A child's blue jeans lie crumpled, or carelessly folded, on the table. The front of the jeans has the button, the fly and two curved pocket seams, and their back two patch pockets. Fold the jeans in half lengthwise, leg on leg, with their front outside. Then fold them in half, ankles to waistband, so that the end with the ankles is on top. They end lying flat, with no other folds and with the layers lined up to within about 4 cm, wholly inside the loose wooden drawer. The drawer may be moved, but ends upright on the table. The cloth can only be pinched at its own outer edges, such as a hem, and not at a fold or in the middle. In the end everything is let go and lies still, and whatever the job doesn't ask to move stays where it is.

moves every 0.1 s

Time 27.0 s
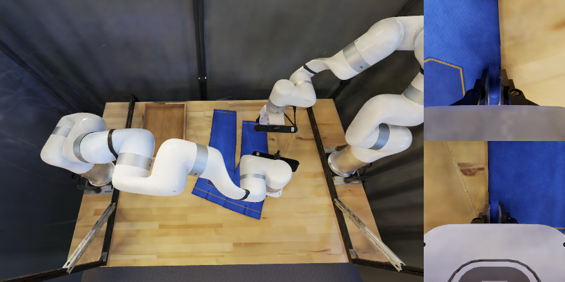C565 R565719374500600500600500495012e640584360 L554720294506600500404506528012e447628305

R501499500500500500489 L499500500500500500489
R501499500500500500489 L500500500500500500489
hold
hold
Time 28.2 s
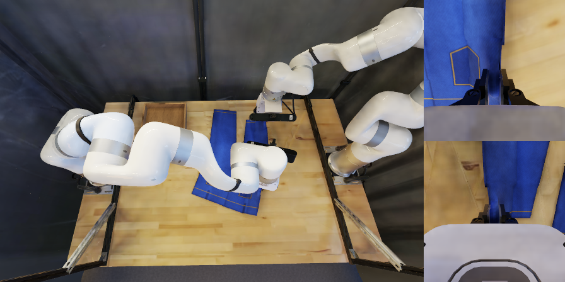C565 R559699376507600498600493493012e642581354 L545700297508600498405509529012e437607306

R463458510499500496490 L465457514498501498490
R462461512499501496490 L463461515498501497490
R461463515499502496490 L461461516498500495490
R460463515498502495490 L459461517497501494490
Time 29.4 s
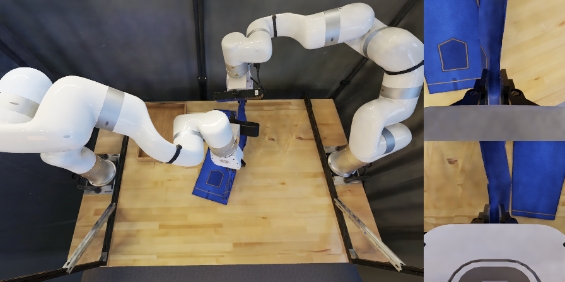C565 R532680384523597493597477491012e619596369 L517680309522597491408524531012e404580314

R490507503500501498490 L491505504499500498490
R490509503499501497490 L488507505499500498490
R489509503 L488507504
R490508505499501498490 L489507505499500498490
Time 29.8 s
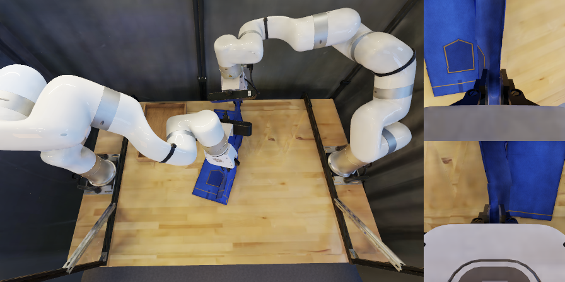C565 R528683385526596492596473490012e614600371 L513683311525596490409527531012e401579315

R490508503 L489506504499501497490
R488509503499500498490 L487507505
R493506503 L491505503500500499490
R492507503 L493505503499500498490
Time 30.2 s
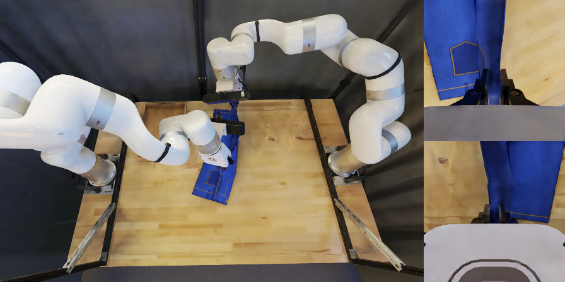C565 R525686386529595491595470491012e608605372 L509686312527596489410529531012e398578316

R492508504500501499490 L492507503
R491510502500501498490 L490509504500500499490
R491511503500500498490 L490509503500500498490
R494507502 L493506502
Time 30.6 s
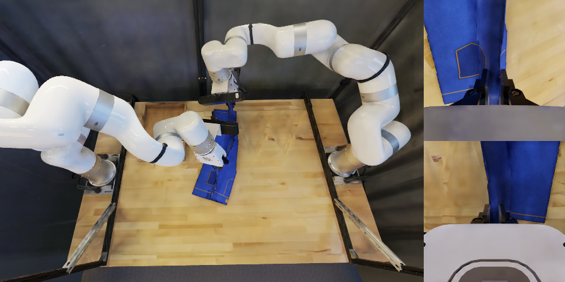C565 R521689387531595491594468490012e603610372 L505690314530595488411532531012e396578316

R494507502499501499490 L493506502499500499490
R492508503499501498490 L492507503
R491511503 L490509504499500499490
R491510503500500499490 L491508503
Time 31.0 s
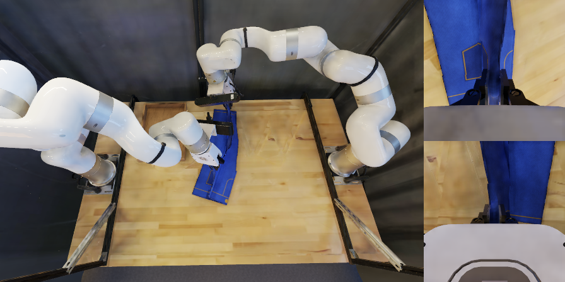C565 R518693388533594490594466490012e598615371 L502693315532594487411534531012e396577316

R494507503 L493505503500500499490
R494507501500501499490 L495505502
R495507502 L495506502500500498490
R494508502 L495506502
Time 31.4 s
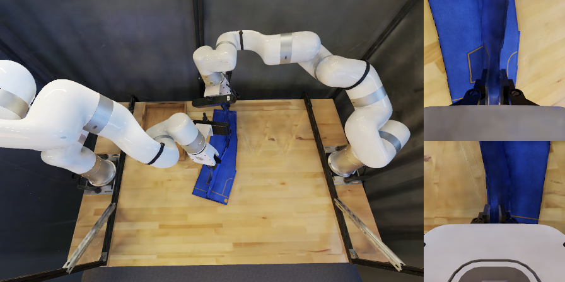C565 R516695389534594490593465489012e595619370 L500696316534593487412536531012e395577316

R495507502499500499490 L494506501
R496506501 L496505502
R495506501 L496505502499500499490
R497505502 L497504501
